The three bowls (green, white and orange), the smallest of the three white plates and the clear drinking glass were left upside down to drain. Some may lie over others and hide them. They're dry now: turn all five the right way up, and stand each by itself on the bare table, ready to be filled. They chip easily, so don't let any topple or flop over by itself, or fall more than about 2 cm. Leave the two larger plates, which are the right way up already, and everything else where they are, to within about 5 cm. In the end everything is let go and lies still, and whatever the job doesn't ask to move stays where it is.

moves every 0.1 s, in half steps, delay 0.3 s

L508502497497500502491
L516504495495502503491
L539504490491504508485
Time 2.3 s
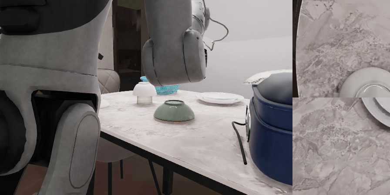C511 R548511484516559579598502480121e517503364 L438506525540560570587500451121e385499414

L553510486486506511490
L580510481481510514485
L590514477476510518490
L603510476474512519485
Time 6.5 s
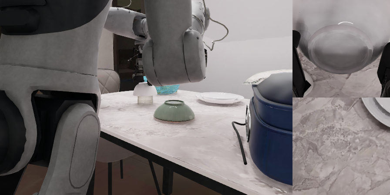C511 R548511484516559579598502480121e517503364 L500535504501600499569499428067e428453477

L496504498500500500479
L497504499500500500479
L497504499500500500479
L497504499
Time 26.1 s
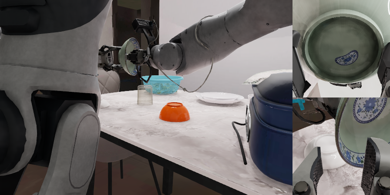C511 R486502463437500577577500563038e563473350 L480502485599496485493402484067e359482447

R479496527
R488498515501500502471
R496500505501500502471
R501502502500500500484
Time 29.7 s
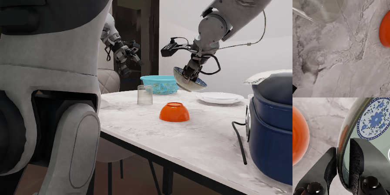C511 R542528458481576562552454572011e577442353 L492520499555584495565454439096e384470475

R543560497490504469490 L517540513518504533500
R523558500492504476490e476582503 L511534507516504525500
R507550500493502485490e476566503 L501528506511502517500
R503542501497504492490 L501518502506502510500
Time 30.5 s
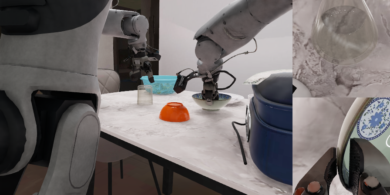C511 R563547455518585550530447579011e572461354 L500533504515598514569499428096e414460480

R506504499499500498518 Le501488506
R506504499 L500498504
R507504496
R507504496
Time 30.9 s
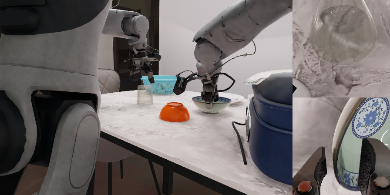C511 R563548455518585550530447579032e572463354 L500533504515598514569500428096e414459480

R505502497
R503502498
hold
hold
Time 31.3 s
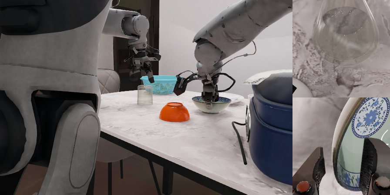C511 R563549455519585550530447579033e572463354 L500533504515598514570500428097e414458480

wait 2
R499490494 L501506502
R495480489 L503510501
R491462478 L506520499497500499490
R488448470 L507530496497502499490
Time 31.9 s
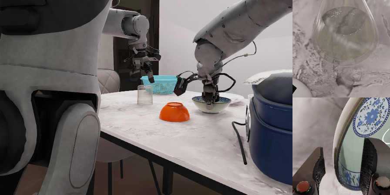C511 R563548455519585550530447579033e572462354 L500533505515598515570500428097e415458480

R490456473 L502536496498500501490
R492472479 L501538494498500501495
R495488489 L500530496
R498496497 L498520497
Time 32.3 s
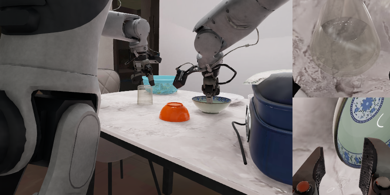C511 R562541451519584550530446579033e574454353 L501537505515598514570500428088e416460479

L501510497500502500466
L501504497500502500466
L501502497500500500478
L501502497500500500480
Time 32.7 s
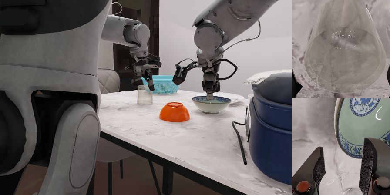C511 R561538449519584550530446579033e576449352 L501541505515598514570499429079e417462478

L501502497500500500480
L501502497500500500480
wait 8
R494496501499502506509 L499496498
R490494504496502509508 L499488498
R482484513496504519513 L498468501
R472476520493508530509 L499450506
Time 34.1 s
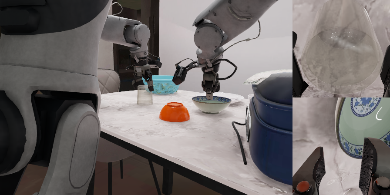C511 R561538449518585549530447579035e576449352 L502541505515598514570499429072e417462478

R462466530490510541513 L500430504495500489490
R457460536490512549509 L497420499491498482490
R455454542491514553513 L489422497486494471490
R452456540489514554509 L488428489483494461490
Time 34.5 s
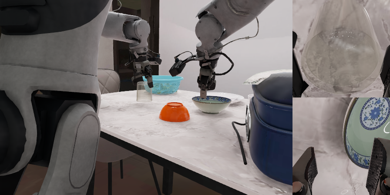C511 R554536450503590542543460581050e576450353 L501535504516598512570498428072e414460479

R453456541489514554513 L478446483476492454490
R450456541488514557509 L475456475472492447490
R450458541488514557513 L470466474472490447490
R449460539485514556509 L469470472472490447490
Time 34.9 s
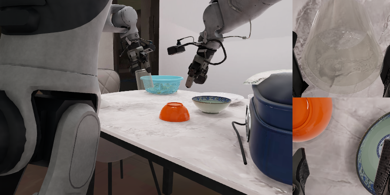C511 R543528455470589534560490579066e575457357 L500521501538593502569474432072e399462481

R448460537485514556513 L467472473470492448490
R448460537485512556509 L465474474470490448490
R448462534485512556513 L466474476470490448490e435544422
R448462534485514556509 L466476472470490448490e449542421
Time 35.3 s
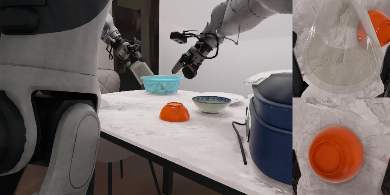C511 R531519462438573529564526572081e573465365 L495514495571570488554436445072e378472471

R447464533484514557511 L468476475470490448490
R446466531484512557506 L466478476471490450490
R444470530483510553500 L471482483476490458490
R442476529484510550500 L476486484479492466490
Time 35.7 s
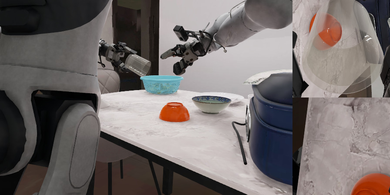C511 R519510468415544529552559562097e570471372 L489507489592533481525410465072e366480457

R451484523489508542500 L486486490486496473490
R458492519489508535500e462542507 L491490494491498482490
R471498514492506521500e470532505 L494492499495498492490
R479500508495504515500 L498494501
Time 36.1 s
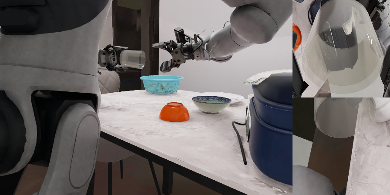C511 R508503474406513533529580552101e565479376 L484503484599502483499402481072e362484447

R492500505497502507500 L499494503
R498502504 L500494504
L499494503
L499494503
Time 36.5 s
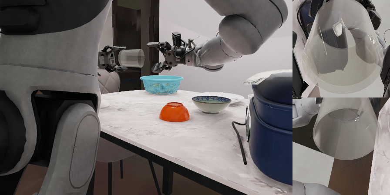C511 R503502476407501536519586547101e560484377 L483503483599497484494401485072e362486444

L499494503
L501496502
hold
hold
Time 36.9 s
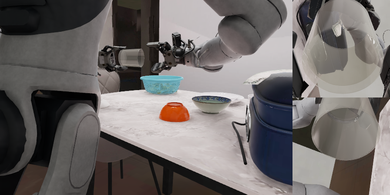C511 R503502476407501536518587547101e560484377 L483503484599496484494401485072e362486445

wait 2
R492502503
R484502505
R466502509501500502494
R452502513501500502494
R448500511501498502491
R452498511501498502494
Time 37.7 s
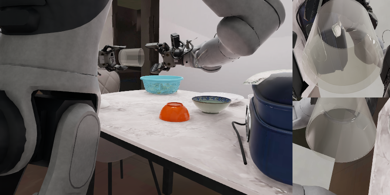C511 R501503477407501536519587546100e559485378 L483502484599496484494401484072e362486445

R469496510
R480496505
R490498504500500500460
R496498500500500500460
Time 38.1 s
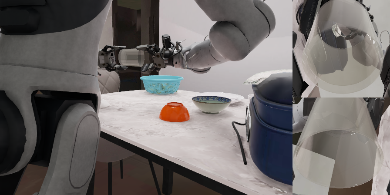C511 R492503480407501536518587546091e556488380 L483502484599496484494401484072e362486445

R500498500500500500472
R500500500500500500472
R499500498500500500472
hold
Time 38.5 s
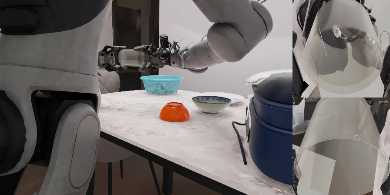C511 R490503481407500536518587546079e555488381 L483502484599496485494401484072e362486445

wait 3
L499500498500500500530
L499500498500500500530
L500502500500500500524
L497506502501500502507
L498506501
L498504501
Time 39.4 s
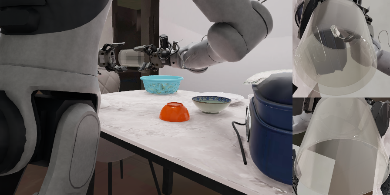C511 R490503480407501536519587546079e555488381 L483501484599495484493402484097e362486445

hold
L492502503
L483502503
L466502507
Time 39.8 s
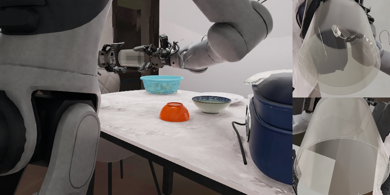C511 R490503480407501536518587546079e555488381 L483502484599496484493402484101e362485445

L453504508
R507502503501498494490 L449504508
R513506506501496490490 L450504507
R530514514500494477490 L465504505
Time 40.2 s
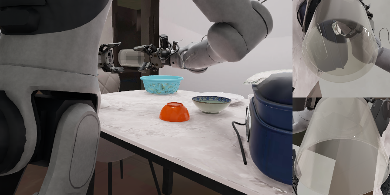C511 R490503480407501536518587546079e555488381 L478502485599496484493402483101e359484444

R543522520498492466490 L479504504
R561524530499488456490 L493502500
R572528533498484447490 L501504497501502502500
R579528540497484443490 L518510487510506508493
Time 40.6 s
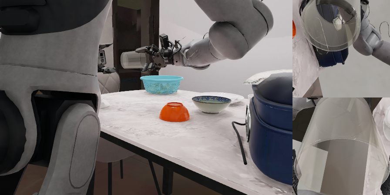C511 R494506482406511532526584547079e557486384 L470502486599496484493402483101e355481444

R580528542499484442490 L533516477517510516493
R579528540499484442490 L552518466526518519491
R579526540499484442490e513436570 L565524457534522524494
R578526541499482442490e508432570 L576526452540526530492
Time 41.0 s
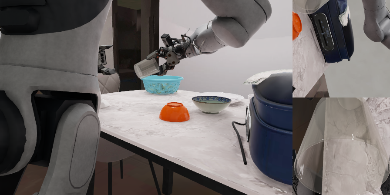C511 R508513487414547521550571550079e561478396 L472505484598502481498402479097e356481445

R583528538497482438490 L583528448541528531494
R580526537496484441490 L584526445542528530492e575518538
R575526538497482443490 L584530443543530532494e587516538
R565534533497484446490e480456555 L586526444541530531492
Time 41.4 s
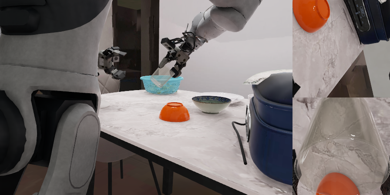C511 R524521494439579510569546556079e562467409 L484512475591529469512412454088e363482451

R553540528497486450490e477460547 L586526444542530530494
R544548517498488454490 L584530445543530532492
R529552513498490463490 L583532444542530533494
R510552505499492475490 L584530445543530532493
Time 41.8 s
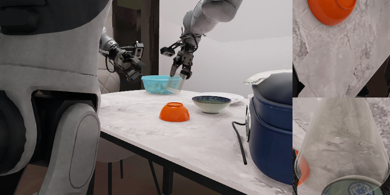C511 R539529500474597503574518565079e558460420 L501520465573560466519435427079e381484460

R503548501497496483490 L582532447543528532500
R503536498496498490490e487494513 L570538454541528531500
R503522498e496488509 L558544461538526531500
R512508500 L539544476533520527500
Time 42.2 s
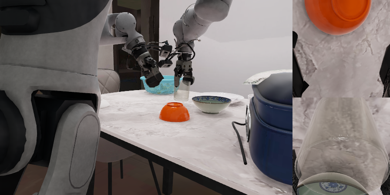C511 R544539503497600502572501570079e553459425 L517528454549584476515465407070e407479466

R510504501 L527540483528518523500
R507504500501502497520 L511536495519512516500
R506504499501500497520 L503528498514508510500
R507504496499500498516 L499516503508504505500e516486499
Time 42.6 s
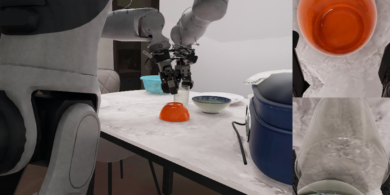C511 R543542503499600501571500570079e552458427 L527537447527596493503492400069e431472463

R507502496e502490503 Le508488505
R506502499e502490503 L502498503
R508498502
hold
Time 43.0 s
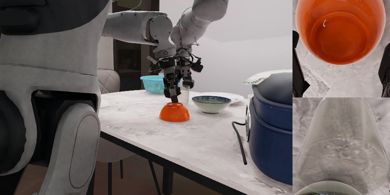C511 R543543503499600501571500570097e552458427 L528542447521598499498500400069e438469460

hold
hold
hold
hold
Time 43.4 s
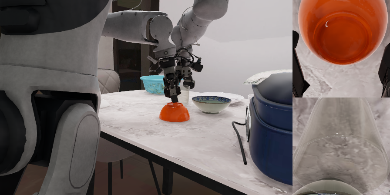C511 R544543503500600501571500570097e552457427 L528541447521598500498500400069e438468460

hold
hold
R500488500 L500504500
R500478500 L503508501
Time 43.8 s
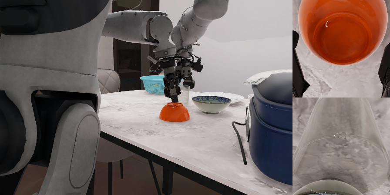C511 R544543502500600501571500570097e552457427 L528541447521598500498500400069e438468460

R503454501 L503516501498500501500
R503438501 L502522499
R504446502 L499520498
R504462502e514466500 L498514497
R503482501e508474502 L499508498498500501463e504492502
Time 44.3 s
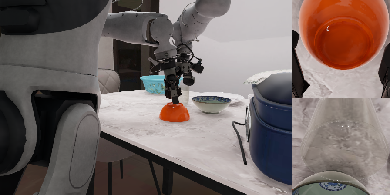C511 R544537502500600500571500570097e554455427 L529543447521598500498500400069e439468459

R508492502 L499504498498500501463e505492504
L500500504503500501475
L499500503503500501481
L498500501500500500481
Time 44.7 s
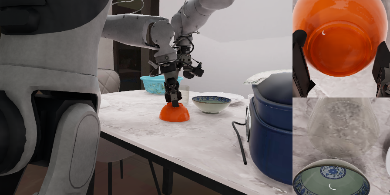C511 R544530503499600501571500570097e556450427 L529546447521598498498498400054e439468459

L498502501500500500481
hold
hold
hold
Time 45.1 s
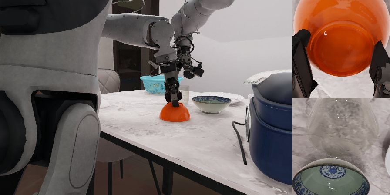C511 R544531503500600501571500570097e556450427 L529545447521598499498499400051e439468459

hold
L500494500
L500486500
L498468501
L499454503
Re503478505 L497436507499500491490
Re503474505 L493426511497500483490
R507496500 L479430523496502472490
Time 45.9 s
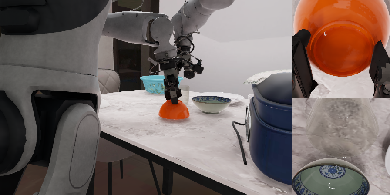C511 R544531503500600501571500570097e556450427 L528542447520598499498500400051e438467461

L469434529497502464490e399498565
L454446536496504455490e366508557
L446452543497504450490
R497488499502500503500e507474500 L434466546494504449490
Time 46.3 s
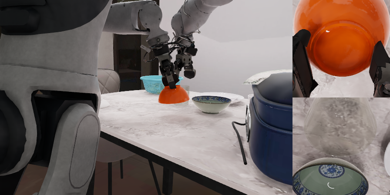C511 R544530503500600501571499570097e556447427 L525528450535594497497498400051e426466470

R498476501504500507500e515468493 L431470545493504448490
R502454496510500513491 L429474549493502450490
R495440492513502520491 L427474550493502450490
R477432479518502533483 L430474553494502449490e377500454
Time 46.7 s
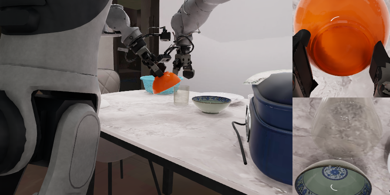C511 R543529502498600501571501570097e558445426 L515519458567574492492497400051e396469476

R462430469522502543488 L430478553494502449490e399500452
R448442447525502548482 L430478553493500450490
R437454436527502551488 L429480556494500452490
R429470424524502553483 L431480555494502452490
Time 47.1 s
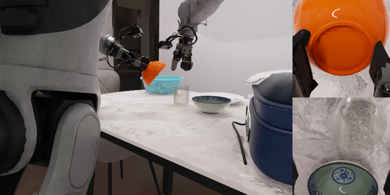C511 R538518500479597512571507571082e567441416 L502512467590542486486497401051e369469470

R426474423524502553488 L432480554494502452490
R423476421524502553483 L441482549495500458490
R424476420523502552488 L451486542497500464490
R425478422523502552489e503526411 L468488527496502474490
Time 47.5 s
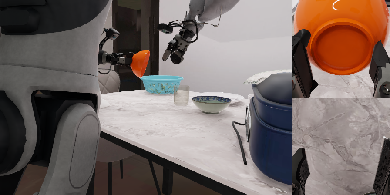C511 R523507489445578531566518573061e577443395 L489506477598505482482498402051e359469464

R424480427523502552494e497528427 L479494520497500483490e511518491
R428488441518500548500 L492496510499500491490e506514491
R432494455516500542500 L498498504
R444500478513500532500 L501496502
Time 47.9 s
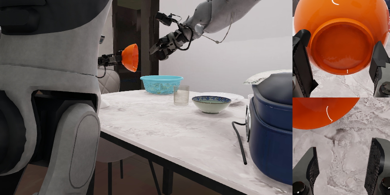C511 R507499476422544544558526577044e580448377 L479503484597482481481500402051e360471463

R451506490507500526500
R473504498502500515500
R491508496
R500504500
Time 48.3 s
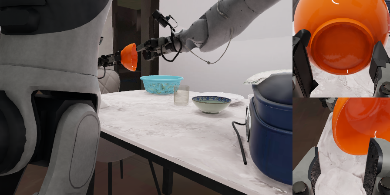C511 R494497469414516548550530581042e578453373 L479503485596480481481500402051e361473462

hold
hold
hold
hold
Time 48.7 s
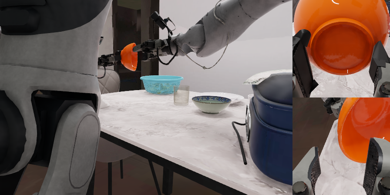C511 R492497469413512548549531581042e578455375 L479502485596479481481500402051e361473462

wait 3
R493502504
R486504508
R472506515500500500486
R461508520498500501486
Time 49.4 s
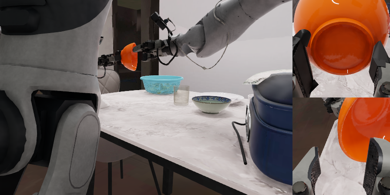C511 R492498469413512548549532581042e578455375 L479502485596479481481500402051e361473462

R463506516498500501491
R471506514
R485504507500500500472
R494502501500500500472
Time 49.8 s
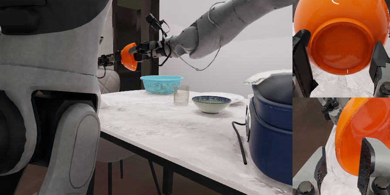C511 R486498473413511548549532581029e577458379 L479502485596479481481500402051e361473462

R500504500500500500485
R500504500500500500488
R500504500499500498488
R500502500499500498488
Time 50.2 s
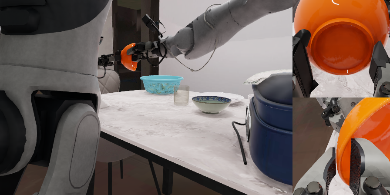C511 R483499474413511548549533581012e576460381 L479502485596479482481500402051e361473462

hold
hold
hold
hold
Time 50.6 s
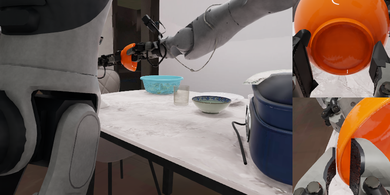C511 R483499474413511548549533581012e576460381 L479502485596479482481500402051e361473462

L500498500500500500522
L500498500500500500522
L500500500500500500518
L498504504501500502505
L498504504
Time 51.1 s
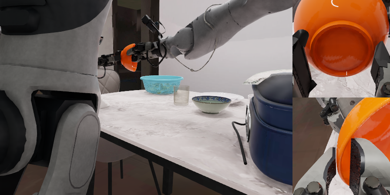C511 R483499474413512548549533581012e576460381 L479502485596479481481500402061e361473462

L498502501
hold
L491504501
L485504502
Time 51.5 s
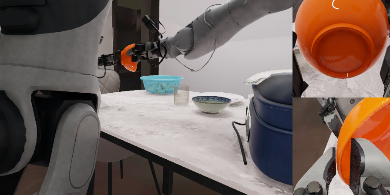C511 R483499474413512548549533581012e576460381 L479502485596479481481500402072e361473462

R501504506500500496490 L471512506500500504500
R505508511496502490490 L459518506501500509500
R509520525493504478490 L450528510505500523507
R512528535490504469490 L448534511508500532507
R517534550488504458490 L454536517510500543509
